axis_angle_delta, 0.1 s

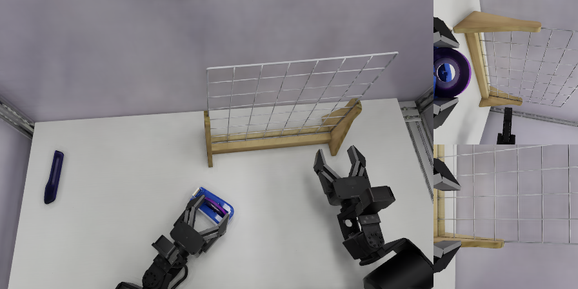R 380 -273 139, 100 0 -9, 0 -100 0, 70. L 297 23 61, 70 -71 -3, -71 -70 12, 69. Camera 161 35 816, 37 -4 -93, -12 -99 0

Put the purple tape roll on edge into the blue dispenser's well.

right position: 0.0 0.0 0.0; gripper: 7.0
left position: 0.0 0.0 0.0; rotation: -0.91 0.30 0.28 0.2; gripper: 2.8
